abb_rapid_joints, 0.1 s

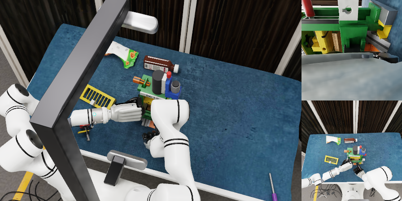R joints 108 -98 -23 -102 -4 36 -186, 395 -36 65, 97 24 -1, -1 0 -100, 32, tips -14 76 140, -26 124 139, -27 81 80, -45 84 77, -63 89 72. L joints -45 -92 -8 -78 113 54 87, 416 53 148, 86 -2 -51, -3 -100 0, 15, tips 11 84 137, 24 117 136, 30 85 81, 49 88 78, 67 93 74. Camera -295 -242 1502, 47 16 -87, 31 -95 0
T_ROB_R: MoveAbsJ [108.5,-97.5,-23.0,-102.0,-4.3,35.9,-185.6], vmax, fine, tool0;
T_ROB_R: g_MoveTo 31.6;
T_ROB_R: Set_thumb [-14.1,76.2,139.7];
T_ROB_R: Set_index [-26.0,124.2,139.3];
T_ROB_R: Set_middle [-27.2,80.6,80.3];
T_ROB_R: Set_ring [-45.2,84.1,76.9];
T_ROB_R: Set_little [-63.2,88.6,71.8];
T_ROB_L: MoveAbsJ [-44.7,-92.2,-7.8,-78.4,112.9,54.0,87.0], vmax, fine, tool0;
T_ROB_L: g_MoveTo 14.5;
T_ROB_L: Set_thumb [10.9,83.8,137.1];
T_ROB_L: Set_index [24.2,116.8,135.5];
T_ROB_L: Set_middle [30.4,85.3,81.1];
T_ROB_L: Set_ring [48.8,88.4,78.5];
T_ROB_L: Set_little [66.5,93.2,74.0];

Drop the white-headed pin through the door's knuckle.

T_ROB_R: MoveAbsJ [108.4,-97.0,-23.0,-101.7,-4.5,34.8,-185.6], vmax, fine, tool0;
T_ROB_R: g_MoveTo 9.2;
T_ROB_R: Set_index [-26.0,124.1,139.3];
T_ROB_R: Set_little [-63.2,88.6,71.7];
T_ROB_L: MoveAbsJ [-44.8,-91.2,-8.0,-80.1,112.4,53.3,87.6], vmax, fine, tool0;
T_ROB_L: g_MoveTo 0.0;
T_ROB_L: Set_thumb [10.8,83.7,137.1];
T_ROB_L: Set_index [24.2,116.4,135.3];
T_ROB_L: Set_ring [48.8,88.4,78.4];
